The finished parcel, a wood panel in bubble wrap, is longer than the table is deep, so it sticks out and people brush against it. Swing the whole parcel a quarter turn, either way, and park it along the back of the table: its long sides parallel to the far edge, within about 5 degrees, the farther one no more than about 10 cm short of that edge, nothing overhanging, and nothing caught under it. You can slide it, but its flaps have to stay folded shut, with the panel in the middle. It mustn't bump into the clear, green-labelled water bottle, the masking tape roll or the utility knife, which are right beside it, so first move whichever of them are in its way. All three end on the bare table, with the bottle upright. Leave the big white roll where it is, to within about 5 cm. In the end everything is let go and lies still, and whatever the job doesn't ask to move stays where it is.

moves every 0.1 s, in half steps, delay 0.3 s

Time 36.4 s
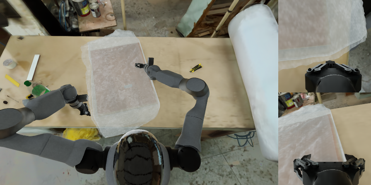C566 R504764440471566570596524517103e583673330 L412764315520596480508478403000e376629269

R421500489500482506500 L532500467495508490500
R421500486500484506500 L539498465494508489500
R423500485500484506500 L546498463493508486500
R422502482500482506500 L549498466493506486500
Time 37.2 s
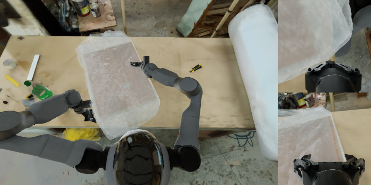C566 R491764443462563568592524530103e574676332 L425765302529591471495471405000e374632268

R422504476499482504500 L551494478496506483500
R422506474498482506500 L550496483498504485500
R422506474498482506500 L549496484499504483500
R422506471498482506500 L552494487499504480500
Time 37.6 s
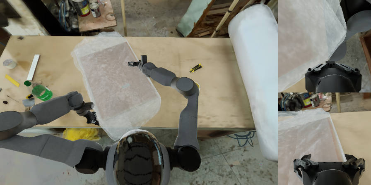C566 R485764445458561567590523536103e570677333 L431765297535587466489468406000e372634268

R422508468498482506500 L552494487499504480500
R420508467498482506500 L552494490500504482500
R421508465498482506500 L550496491502502483500
R420508464498482506500 L549496493503502484500
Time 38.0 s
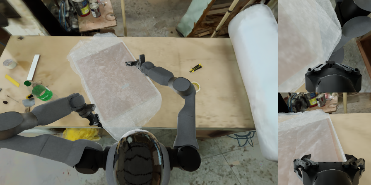C566 R478763445453560565588523542103e566679333 L438765293542583463483467407000e371637268

R421510462498482506500 L549496496503500484500
R500500500500500500500 L500500500500500500500
R500500500500500500500 L500500500500500500500
R497502497 L495500506
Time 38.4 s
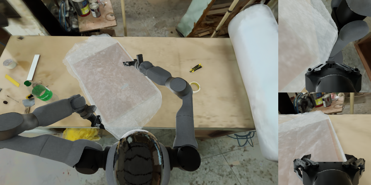C566 R473763445449559563585523547103e564680334 L442765291545581462481467408000e370639268

L504502504
R497504497 L503500505
R498504496 L503500505
R498502496 L502496504
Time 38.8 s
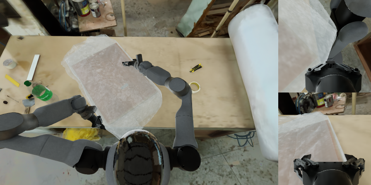C566 R473763445449558563585524547103e563680334 L442765291545581461481467408000e370640268

L499490501
L494476500501502499514
L491466495501504499507
L496452504507514498517
L501442511510522495511
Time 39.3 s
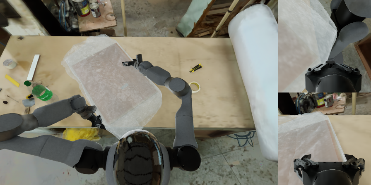C566 R473763445449558563585523547103e563680334 L441761291546581462480468407005e370637266

L506438521514526493527
L507438525514528493521
L519448536515530492531
L528460546515528492521
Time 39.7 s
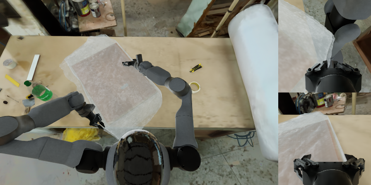C566 R473763445449559563585523547103e563680334 L442752293544581461467475409023e372634264

L536478550514526493529e532476558
L542492556512526495520e543472573
L529498542508518497513
L531498543507516495520
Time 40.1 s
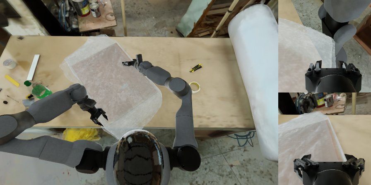C566 R473763445449559563585523547103e563680334 L447743302541583462448487416057e374631268

L540498551510520495517
L535498545508518497512
L532504542508518497517
L537508549510520495514
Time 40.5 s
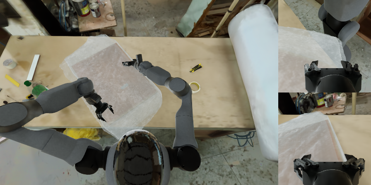C566 R473763445449559563585523547103e563680334 L455743311538584462436494423082e381628279

L528522538508516497513
L511536521504508498506
L500548503
L496550499
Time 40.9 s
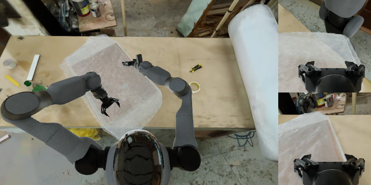C566 R473763445449559563585523547103e563680334 L462746320536586463427501432100e387629290

L494550495
L493548493
L493544493
L493540493
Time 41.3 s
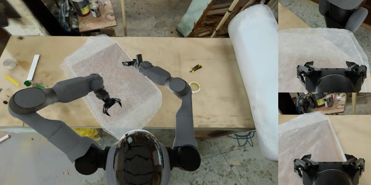C566 R473763445449559563585523547103e563680334 L462754320536586463426502433101e388632295

L493528493
L491518492
L476508479
L461506463
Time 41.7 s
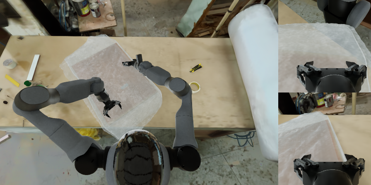C566 R473763445449559563585523547103e563680334 L461762319536585463426502433102e387635296

L444506445
L439504436
L457504452
L465502455
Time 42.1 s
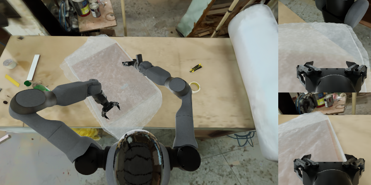C566 R473763445449559563585523547103e563680334 L454762313537586464426503432102e383636291

L462500456
L463500457
L479500473
L483502480503500497500
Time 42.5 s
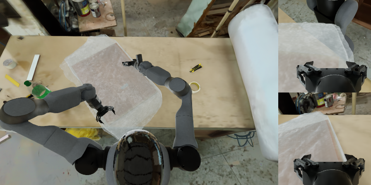C566 R473763445449559563585523547103e563680334 L447762306536586463426502433102e376637281

L482504478505502494500
L484504475504500493500
L491502484504500496500
L497506492509500490500
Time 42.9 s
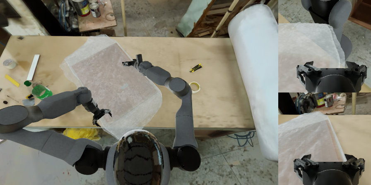C566 R473763445449559563585523547103e563680334 L443762302538586465426505433102e372639273

L503510497516500482500
L504508496509500487500e470550444
L507502498504500493500e483536468
L507502504505500494500
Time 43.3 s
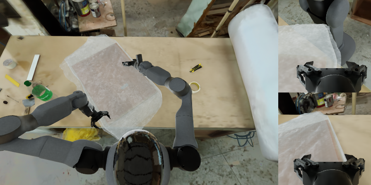C566 R473763445449559563585523547103e563680334 L442764301544585471427516434102e366645264

L507504504505500494500
L507502501
L506500502
Le496516496
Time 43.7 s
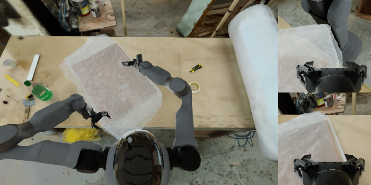C566 R473763445449559563585523547103e563680334 L444764301549583474428522434102e363652258

Le496514496
hold
hold
hold
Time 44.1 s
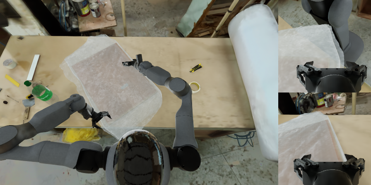C566 R473763445449559563585523547103e563680334 L444764301549583474428522435102e362653257

R497502497 L500500500
R496502496
R493502493 L504502501
R488504489496500502500 L506504502
R485504484 L507504504
R480506480 L507504504499500501500e495522503
